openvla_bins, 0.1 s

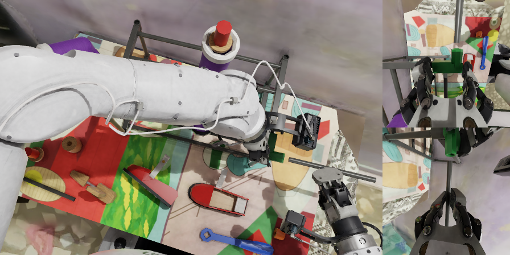R 293 100 704, -19 -81 55, -7 -55 -83, 10. L 182 45 735, 48 35 81, -25 93 -26, 70. Camera 960, 0 -22 -98

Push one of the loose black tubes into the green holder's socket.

129 128 128 128 127 128 0 128 128 128 128 128 128 61
